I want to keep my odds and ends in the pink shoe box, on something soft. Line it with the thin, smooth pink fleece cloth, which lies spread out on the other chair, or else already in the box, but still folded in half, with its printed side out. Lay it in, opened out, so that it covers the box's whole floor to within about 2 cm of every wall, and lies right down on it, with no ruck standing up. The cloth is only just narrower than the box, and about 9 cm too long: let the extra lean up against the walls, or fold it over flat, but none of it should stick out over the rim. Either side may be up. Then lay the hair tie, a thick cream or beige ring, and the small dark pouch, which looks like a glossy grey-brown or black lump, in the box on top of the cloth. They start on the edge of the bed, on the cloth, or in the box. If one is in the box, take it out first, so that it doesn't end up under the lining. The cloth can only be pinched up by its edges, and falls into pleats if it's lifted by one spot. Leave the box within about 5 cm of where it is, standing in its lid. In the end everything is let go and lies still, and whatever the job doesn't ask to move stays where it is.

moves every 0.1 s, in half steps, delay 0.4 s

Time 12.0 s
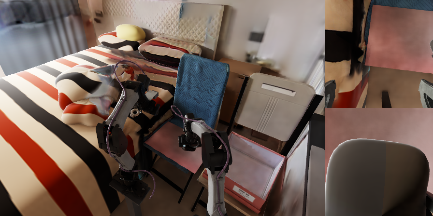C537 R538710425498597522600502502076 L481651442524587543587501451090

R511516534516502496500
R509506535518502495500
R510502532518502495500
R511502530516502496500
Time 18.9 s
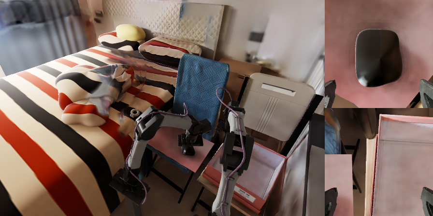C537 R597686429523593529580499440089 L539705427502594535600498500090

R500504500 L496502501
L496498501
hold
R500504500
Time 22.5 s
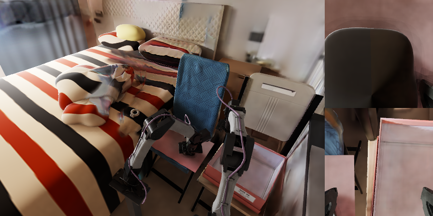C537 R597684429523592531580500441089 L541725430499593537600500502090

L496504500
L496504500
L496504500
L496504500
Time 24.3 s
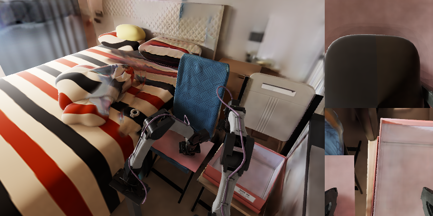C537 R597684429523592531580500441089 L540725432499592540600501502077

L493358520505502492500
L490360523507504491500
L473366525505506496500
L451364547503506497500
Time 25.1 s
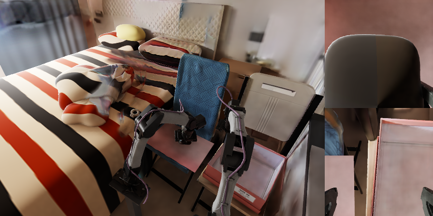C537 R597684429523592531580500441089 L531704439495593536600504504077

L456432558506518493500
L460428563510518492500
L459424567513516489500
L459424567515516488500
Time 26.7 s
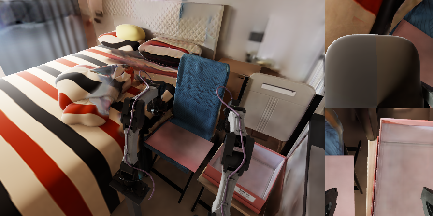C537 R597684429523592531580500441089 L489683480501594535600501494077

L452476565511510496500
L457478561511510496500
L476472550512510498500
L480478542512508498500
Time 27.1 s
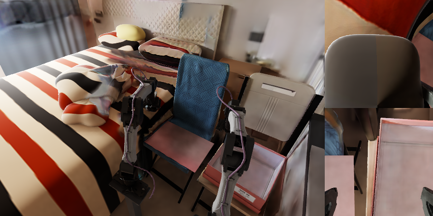C537 R597684429523592531580500441089 L478683490502594535600501491077

L482486537508508499500
L480490538507506497500
L478494536507504497500
L481498529506502498500
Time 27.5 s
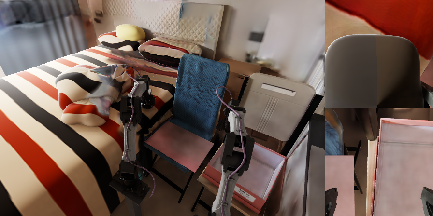C537 R597684429523592531580500441089 L470683498503593536599501490077

L484502525
L490504525
L492504523
L491506521
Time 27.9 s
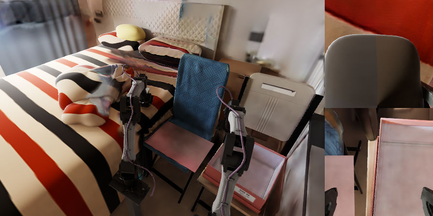C537 R597684429523592531580500441089 L466682502504592538599500488077

L494506517
L499506513
L500506511
L502506510
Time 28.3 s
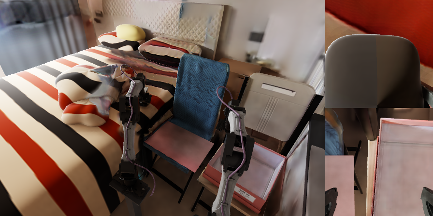C537 R597684429523592531580500441089 L463682505504592539599501488077

L502506510
L501506508
L501506508
L503506507
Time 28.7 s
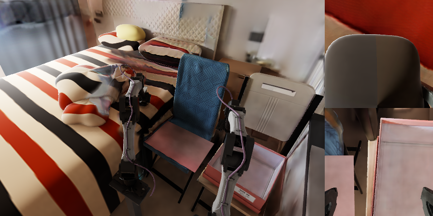C537 R597684429523592531580500441089 L462682505505592539599500487077

L503506507
L502512506
L502518506
L502524506
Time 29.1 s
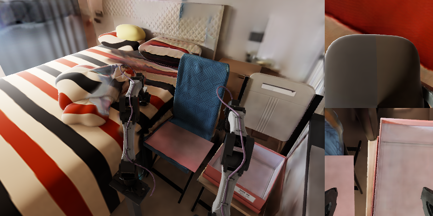C537 R597684429523592531580500441089 L462682506505592539599500487077

L501528504
L500500500
L500500500500500500500
L500498500
L502498499
hold
R486506514497500497495 L502498499500500500514
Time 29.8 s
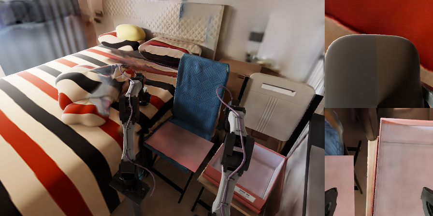C537 R597684429523592531580500441089 L462682506505591540599500487077

R471510530496500495495 L500498500500500500513
R463510538495500493490 L499470487500500500509
R461502538497502493490 L499440475
R469494531497504493490 L496414463
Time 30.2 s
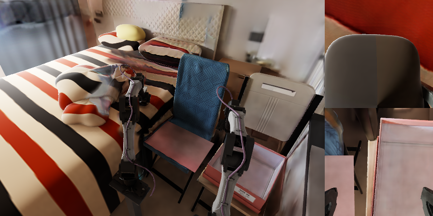C537 R597685429523592530580500440088 L462682506505591540599500487079

R484488519500506494490 L498418473
R483494517498504494490 L515426456506504500500
R477498518498504494490 L532434438506508500500
R473500525498502494490 L541426428508510499500
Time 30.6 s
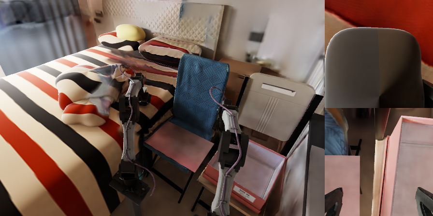C537 R591689434525593528581495442075 L462681504505592538599500487089

R471506526498502494490 L556418427516512498500
R473508523496502495490 L569426428521514498500
R476510522497504493490 L575444428518516497500
R484504515498504494490 L555450459520510497500
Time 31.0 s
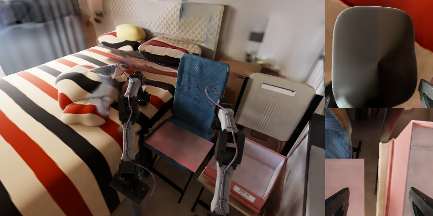C537 R589689438528592526581493441061 L462678498505594533599499487089

R487510509498504494490 L554452467522508496500
R488514509499504496490 L555456459522508496500
R488520513500502496491 L566458443522510496500
R488514513501502497495 L557448459524508495500
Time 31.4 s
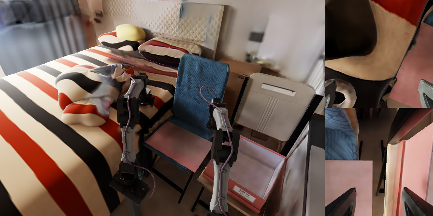C537 R584693442530592525581490442046 L470674485508595532598499479089

R492520512 L554448462523508493500
R495528508 L553456460521506494500
R496538506 L560470445517508494500
R496528506 L552464456519506493500
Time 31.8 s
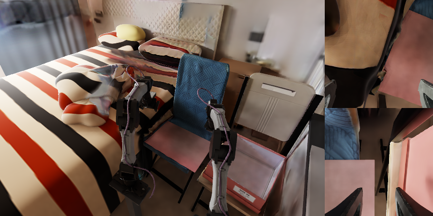C537 R583696443531592523580487442033 L478676476510595531596499473089

R497526508 L551464459519506493495
R497524510505500496500 L552468456520504490495
R498534507 L558476445516506492494
R497520508 L550472457516504492500
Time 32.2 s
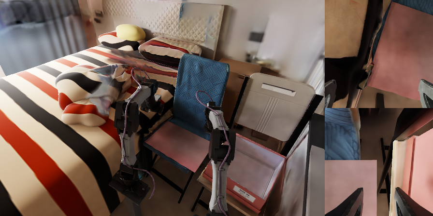C537 R582700444531592522580487441033 L485677470511594532595499468089

R497516510506500498500 L550472462517502489490
R498518511506500498500 L548478458515502488492
R498530507 L556486444513504489500
R498522505 L549476460515504488500
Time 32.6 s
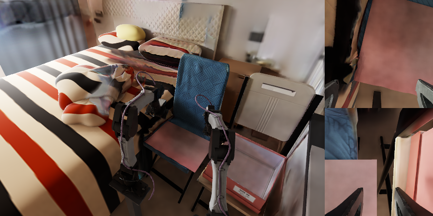C537 R582708443532593521580486441033 L493679459514594530593499462082

R498526507 L549478460515502488495
R498530507 L551482459514502486495
R500540504 L556490446512502487494
R500532504 L548482458512502487500
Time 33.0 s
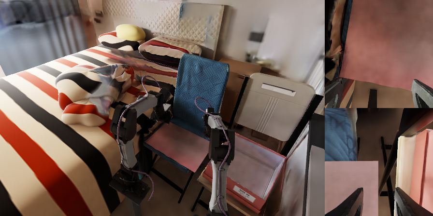C537 R582711443532592522580486441033 L499682452515594529591498459074

R500518506 L548480462514500486490
R499502509 L551482459513500484491
R500498506 L558488445511502485495
R500498504 L549482460511502485500
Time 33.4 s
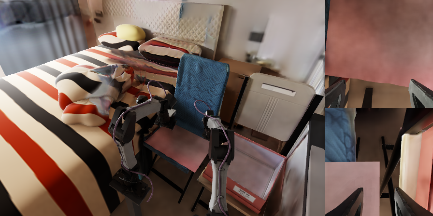C537 R582717443532592522580487441033 L507686443518595526589496454067

L548482462511500483495
L551484459511500483495
L558492445509502484494
L550484457509502484500
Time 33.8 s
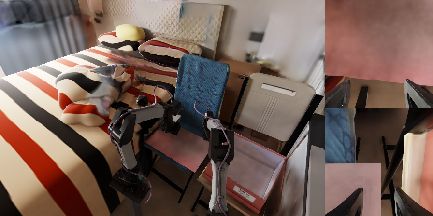C537 R582718444532592523580487441033 L514689434519595525587495451058

L550486462508500482490
L553490458508500482491
L563498446507502484495
L552492456507502484500
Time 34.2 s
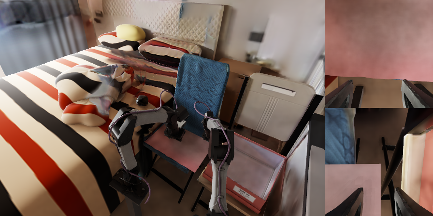C537 R582718444532592523580487441033 L521693426522595523585493448051

L551498461505500485495
L553506458503500486495
L562514448503502486494
L552508456503502486500
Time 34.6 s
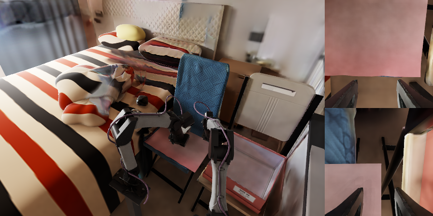C537 R582718444533592523580486441033 L528695417525594522583491444042

L549514466505500485494
L552522467505498485500
L557532463506498487500
L550522468504500488500
